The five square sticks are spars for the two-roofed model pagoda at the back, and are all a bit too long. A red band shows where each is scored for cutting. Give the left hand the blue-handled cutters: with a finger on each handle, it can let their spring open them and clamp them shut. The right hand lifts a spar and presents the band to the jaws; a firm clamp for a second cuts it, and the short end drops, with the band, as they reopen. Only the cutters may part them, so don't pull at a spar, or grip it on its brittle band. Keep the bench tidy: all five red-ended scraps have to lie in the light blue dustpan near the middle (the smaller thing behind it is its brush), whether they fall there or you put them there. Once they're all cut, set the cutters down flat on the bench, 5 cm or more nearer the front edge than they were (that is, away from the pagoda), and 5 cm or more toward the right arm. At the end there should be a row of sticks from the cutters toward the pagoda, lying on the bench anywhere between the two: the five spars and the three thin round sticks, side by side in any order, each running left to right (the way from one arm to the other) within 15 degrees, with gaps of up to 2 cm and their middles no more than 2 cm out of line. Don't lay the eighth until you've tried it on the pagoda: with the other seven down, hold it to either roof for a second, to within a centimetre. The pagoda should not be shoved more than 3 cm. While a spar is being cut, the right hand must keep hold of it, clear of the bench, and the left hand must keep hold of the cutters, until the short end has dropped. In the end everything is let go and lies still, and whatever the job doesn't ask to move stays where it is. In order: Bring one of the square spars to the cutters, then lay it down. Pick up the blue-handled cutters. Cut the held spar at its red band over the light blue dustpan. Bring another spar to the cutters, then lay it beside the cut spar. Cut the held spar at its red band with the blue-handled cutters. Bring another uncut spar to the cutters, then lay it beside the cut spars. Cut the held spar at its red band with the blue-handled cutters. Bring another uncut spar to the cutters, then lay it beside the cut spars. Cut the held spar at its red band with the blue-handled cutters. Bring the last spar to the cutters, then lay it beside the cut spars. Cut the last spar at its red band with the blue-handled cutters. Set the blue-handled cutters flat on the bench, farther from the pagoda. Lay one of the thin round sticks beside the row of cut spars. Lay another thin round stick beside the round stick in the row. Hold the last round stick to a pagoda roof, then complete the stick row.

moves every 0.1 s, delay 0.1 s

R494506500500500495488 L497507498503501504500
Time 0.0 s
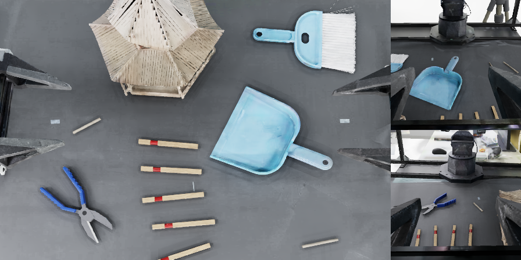C574 R541633290400503498498496600068 L458634293600507499499499400068

R488512500499500491488 L494514496506502507500
R474523499499500481480 L487529492512505514500
R463530498498501474486 L482539488516508520500
R453540498498501467480 L478547486519512526500
R448544497497502465486 L477550486520515529500
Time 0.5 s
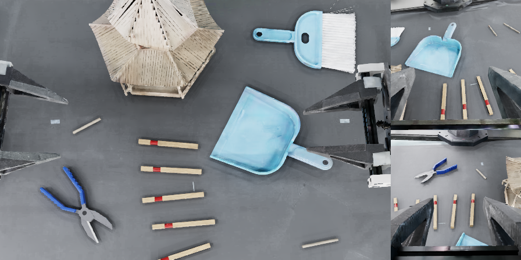C574 R532646289405531499498497600042 L454646290596529495491512401068

R446546497498502466492 L477549485518518531500
R446545497498502467500 L478546485514518531500
R446544497498503469500 L481540487509517531500
R445544497499503471500 L483536489508518532500
R448546497499503476500 L484540490505518533500
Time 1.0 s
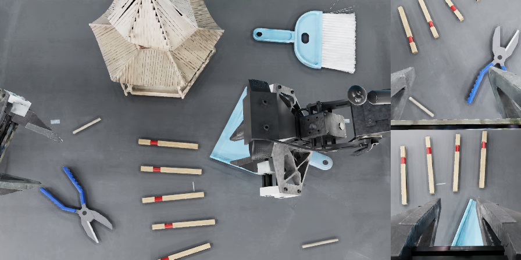C574 R509670288436577500500500600031 L442670284566573484454523414068

R451548497499504479500 L485544490502517533500
R464547498500503487500 L489548492500513526500
R474545499500502493500 L493550494498510520500
R485531499 L499539497499505510500
R489517500 L500529499500501504500
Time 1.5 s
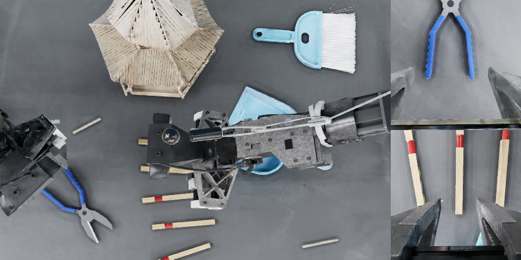C574 R495696287461592502503499600031 L436691280525594476430500428068

R491501500500501504500 L500515500
R493492500500501504500 L499506500
R494488499500500504500 L498501499
R494487500499501504500 L498500499
R495488500499501503500 L498500499
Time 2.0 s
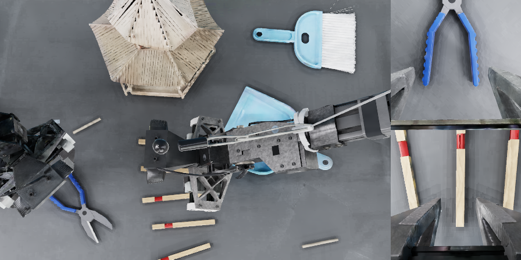C574 R493702287461592502504499600031 L436697280523594476431499428068

R496488500500500503500 L498500499
R496488501
R496489500
R496490500
R497493500
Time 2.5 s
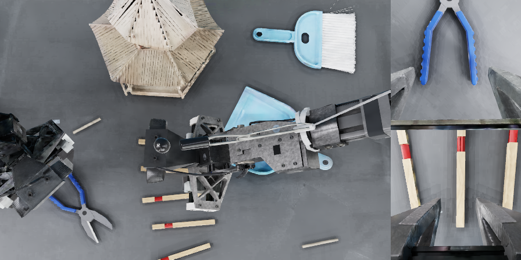C574 R493700287460592502504499600031 L436697280523594476431499428068

R498496500
R499497500
hold
hold
hold
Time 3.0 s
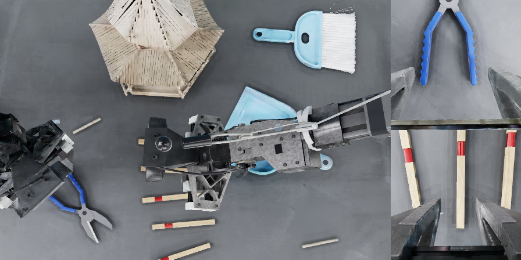C574 R492699287459591502504499600031 L436697280523594476430499428068

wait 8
R500502501 L500503500
R501503501499501500500 L501505500
R501504501 L500508501500501500500
R501505502 L499510501
R502509501 L498511501
R503512501 L499511501
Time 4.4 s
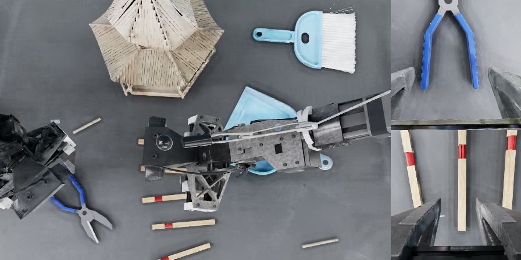C574 R492698287457590501504500600031 L436699280524594475429500430068

R504516502 L498511502
R506518502500501497500 L499509502
R506519502500501497500 L498509502
R507520502501501497500 L497510501
R507520502501500497500 L498510501
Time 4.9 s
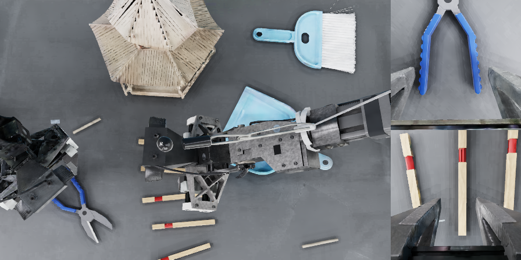C574 R491700287456590502505501600031 L437702280524594475429500430068

R507520501500500497500 L498510502
R507520501500500496500 L497510501
R507520502500500496500 L497510501
R506520502500500497500 L497510502
R500500500500500500500 L500500500500500500500
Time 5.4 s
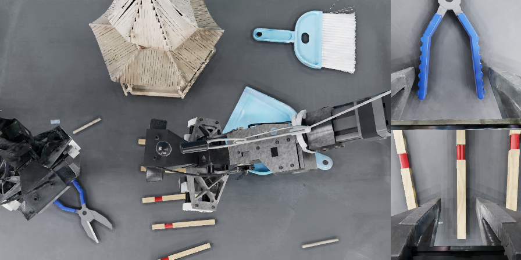C574 R491703287456590502505500600031 L437704280525593475429501430067

R500500500 L500500500
L499500500
hold
L500498499
L501498500
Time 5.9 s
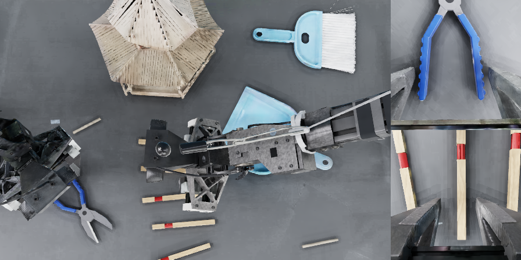C574 R491703287456590502505500600031 L437704280525594475429501430067

L502498499
L502498500
R501504501 L502498500
R503507501 L503498500
R503508501500500499500 L503498500
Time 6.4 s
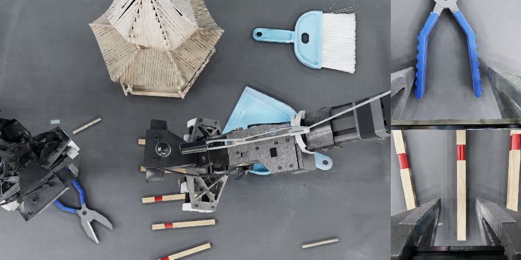C574 R491703287456590502505500600031 L436704280524594475428500430067

R506512501 L503498500
R508515502500500496500 L503498500
R509517501500500496500 L502499500
R509516501500500496500
R508514501501500496500
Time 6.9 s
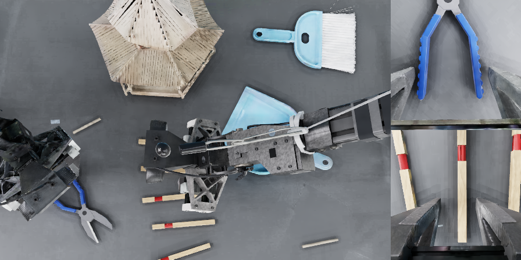C574 R491704287456590502505501600031 L437704280524594475429500430067

R507512501500500497500
R500500500500500500500
R500500500
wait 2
R503501501 L500500500
R504501502 L501499500
R504500502
R504500501
R504501501
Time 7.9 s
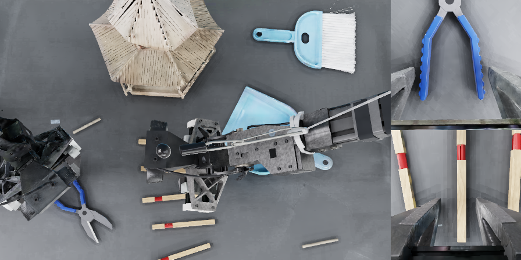C574 R491704287456590502505500600031 L437704280525594475429500430067

R503500501
R503500501500500500469 L499499500500500500480
R502500501500500500469 L500499500500500499480
R501500501500500500483 L500499500500500499489
R501501501500500500494
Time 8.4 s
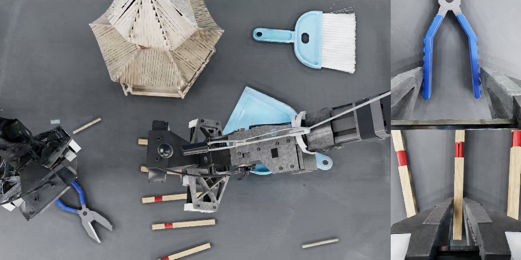C574 R491704287456590502505500600007 L437703280525594475429500430052

R501500500500500500494
R500500500500500500494
R500492500 L499492500498500500506
R500485500 L500482500497499499500
R504466503501499499494 L505462501499500498500
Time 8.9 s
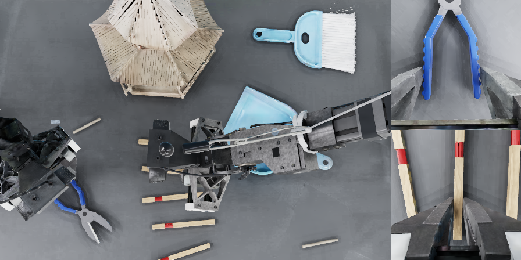C574 R492703287456590502505500600007 L437701279525593474428500430052

R507452505501498499494 L511444503501501497500
R525458515501494497494 L519440508513511496500
R541471524501490495494 L525443512525518494500
R556490531501490493494 L530455514532522491500
R561501534500491492494 L533463514534523488500
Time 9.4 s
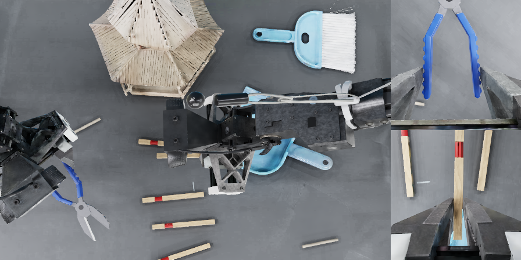C574 R503688293460592500494498600007 L443681282527595487420515441052

R563506532499492493494 L536471516534522487500
R564507531498493494494 L537476516534521486500
R559508529497496496494 L537479516534520486500
R555508526497498498494 L539478515534520485500
R542509518497500498494 L541477515534520485500
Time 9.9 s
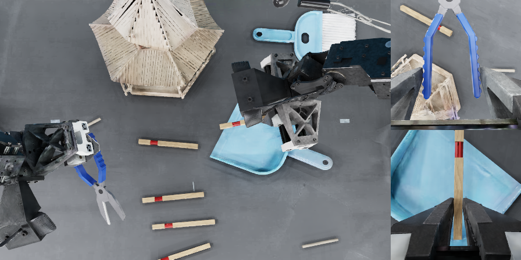C574 R529688309466594495481498598007 L456670289547586522414550487052

R530508512497501498494 L542477515535520485500
R516507503 L543477515535520486500
R507506499 L543478515536520487500
R503506497 L543481515536519489500
R502506497 L542484517535518490500
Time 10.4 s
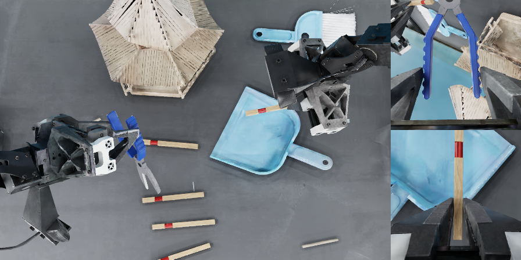C574 R539688314466594494481499598007 L474660296573555541432560542052

R502506497 L542488519534518492500
R502506497 L543491519533518494500
R501506498 L544495517531518496500
R501506498 L546496516529518497500
R500503499 L548495515528519497500
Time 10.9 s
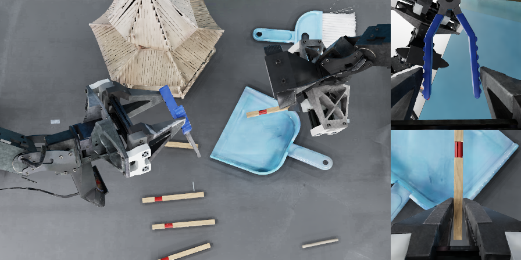C574 R539689313467594493481500598007 L493656303589527537455535582052

R500502500 L549495515527519498500
L552500515524518499500
L555505514520516499500
L546507512512510498500
L535507509506504498500
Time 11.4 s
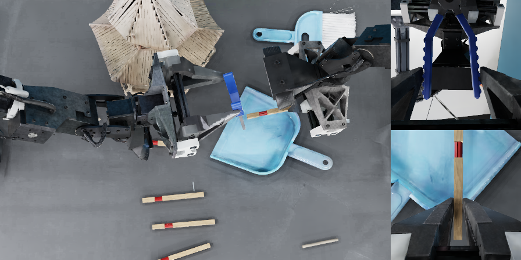C574 R539690313468594493481501598007 L514658309597517519480504598052

L520502505502501498500
L510495503
L505492503
L503492503
L503494503
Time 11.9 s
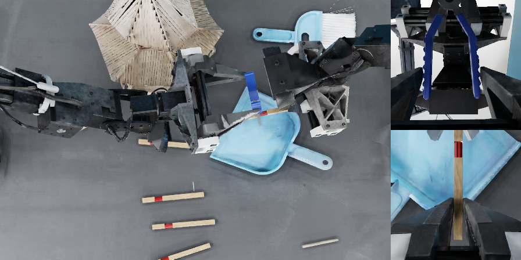C574 R539690313468594493481501598007 L520661310597516517482501598052

L503494503
L503495503
L502496502
L501498502
hold
hold
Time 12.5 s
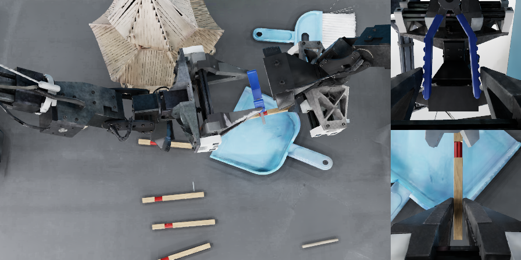C574 R539690313468594493481501598007 L521659310597515517483501598052

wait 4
L502504501
L505509503
L506512504
L505514503
L503511501
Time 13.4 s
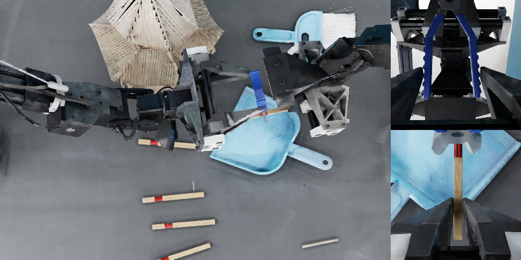C574 R539690313468594493481501598007 L522663311597515517482501598052

L502507501
L501503501
hold
hold
hold
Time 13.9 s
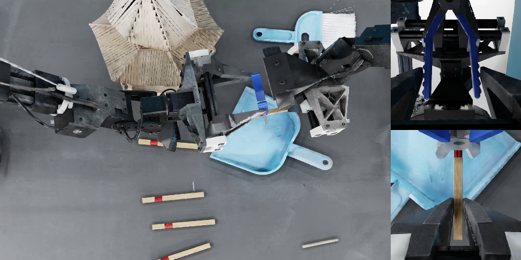C574 R539690313468594493481501598007 L523665311597515517482501598052

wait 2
L500500499500500500490
hold
L500500500500500500460
L500500499500500500460
L501499499500500500467
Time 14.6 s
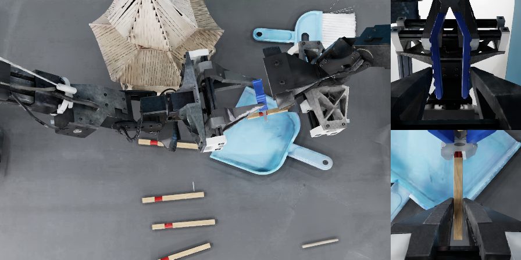C574 R539690313468594493481501598007 L523665311597515517482501598033

L500499500500500500469
L500500500500500500469
L500500500501500500469
hold
hold
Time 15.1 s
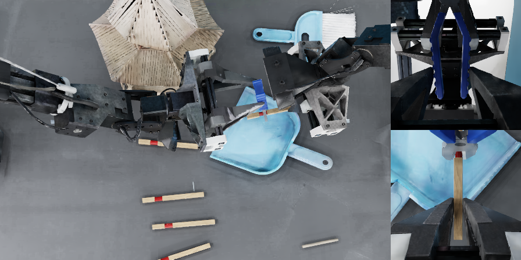C574 R539690313468594493481501598007 L523665312597515517482501598032

hold
hold
hold
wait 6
L500499499500500500518
L500500499500500500518
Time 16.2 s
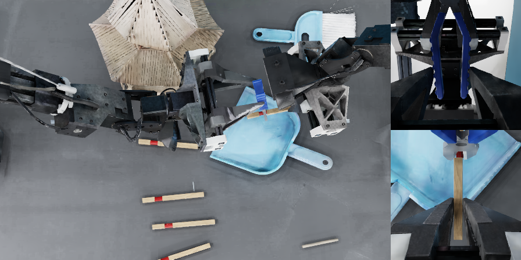C574 R539690313468594493481501598007 L523665312597515518482501598033

L500500500499500500515
hold
hold
hold
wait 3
L493493498
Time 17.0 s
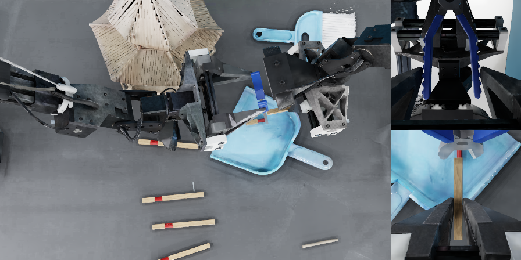C574 R539690313468594493481501598007 L523665312597515518482501598052

L486487497
R491498495 L465476492500499500500
R481496492501499501494 L448469487500498499500
R459494484 L433477479501496500500
R442493477 L425490475501494501500
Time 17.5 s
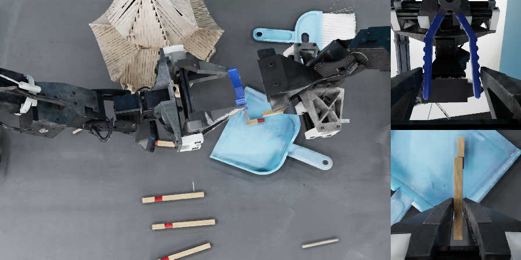C574 R535689312468594493482501598007 L511658310597515520479502598052

R429494472501501501494 L421499474501494501500
R425496470501503502494 L420502474502494502500
R423499470501505503494 L420504477502496502500
R422501471501507504494 L419505477502499502500
R423505471501508506494 L423506479501503501500
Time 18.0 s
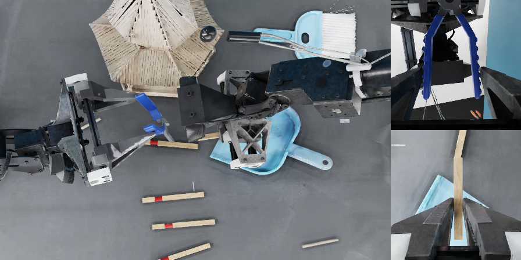C574 R505690299466594495489501599007 L478655298595514528472499596052

R425508471501509507494 L427508480500507501500
R444518479501506507494 L444509486499508500500
R464526487501503505494 L459510491498507501500
R481521495501501504494 L478510497500504502500
R490515500501501503494 L490510499502502502500
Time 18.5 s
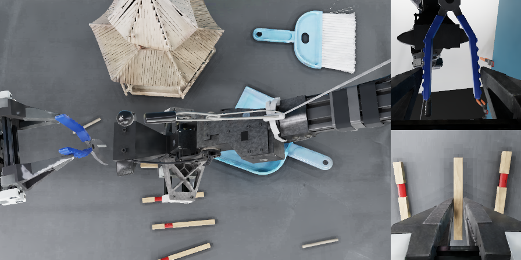C574 R482700290462592499499500600007 L453654290597512519480504598052

R493504500500500503494 L496510501504501502500
R495500500 L497509501504501502500
R496498501 L498509499503501503500
R497497500 L498509500503501503500
R498498500 L499507499503501502500
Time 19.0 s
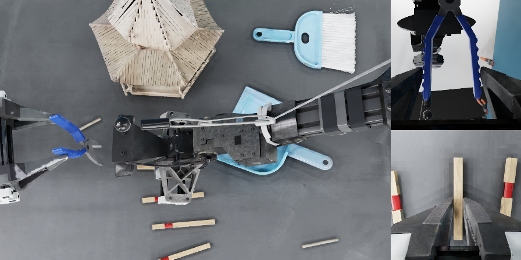C574 R481704290460592499500501600007 L452655291597512519481503598052

R498497500 L499505499
R498497501 L500502499
R498498500
R498497500
R498498501
R498498500
R499498500
R499497500
R499498499
R499497500
R499498500
hold
R499498500
hold
R499499500500500501514
R499499500500500501508
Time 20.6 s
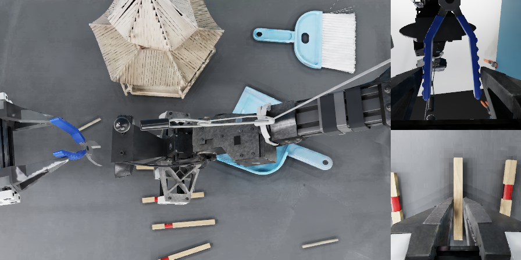C574 R480704290459591500500500600008 L452656291597513518482501598052

R500499500500500500505
hold
hold
hold
R500489500
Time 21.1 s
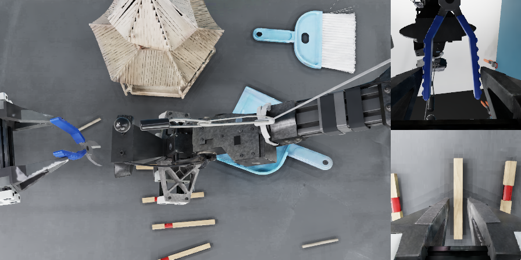C574 R480704290459591500500500600015 L452656291597513518482501598052

R500479500
R511466488500498501500
R522459475500495501500
R533481462500492501508
R539507455500490500508
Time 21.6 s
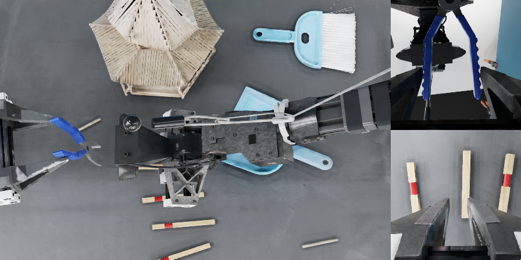C574 R484694286459591498496500600017 L452656291597513518482501598052

R528524469500493500513
R515527486500497500509
R506517498500500500505
R505513502
R506511502
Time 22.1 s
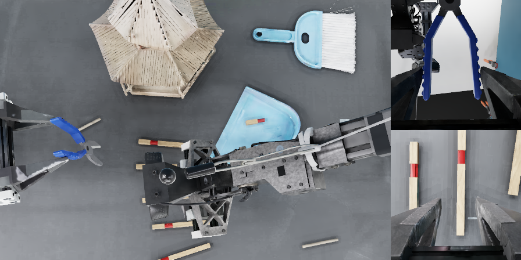C574 R492698275457590495488500599031 L452656291597513518482501598052

R506510501
R506510501
R505510501
R504508501
R503504501
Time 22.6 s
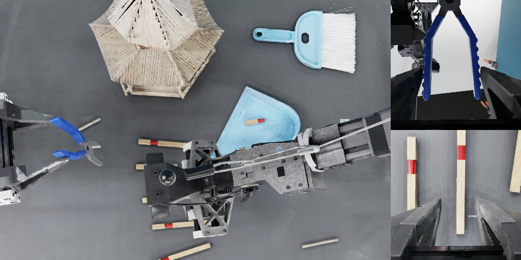C574 R493700276458591495488500599031 L452656291597513518482501598052

R502503501
hold
hold
hold
hold
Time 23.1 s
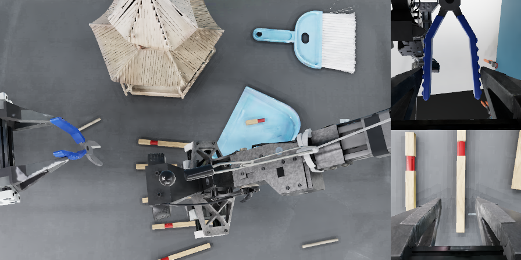C574 R493701276459591495488500599031 L452656291597513518482501598052

R499503501
R500507501500502500500
R500508501
R500507500
R500504499
R501502499
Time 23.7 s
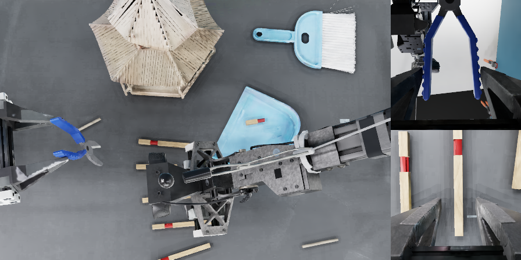C574 R493704276459591496490500600031 L452656291597513518482501598052

hold
hold
R500500499500499500470
R500500499500499500470
R500500499500499500483
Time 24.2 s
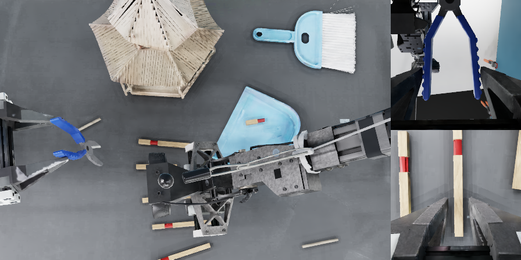C574 R493704276459591496490500600012 L452656291597513518482501598052

R500500500500500500494
R500500499500500500494
R501501500500500500494
R500492500
R501484500
R505464503500499499494 L507500503501498501500
R507445506500498500494 L515499504502496502500
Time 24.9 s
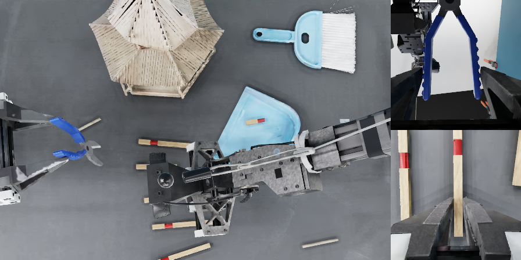C574 R494703276461592496490500599007 L452657290597514518482500598052

R522449521501496500494 L534496510501493502500
R538462533501494498494 L550493512500492501500
R552481543501495496494 L562493517499493500500
R557491545500496496494 L569492517499496499500
R558497543499498498494 L571491518498499498500
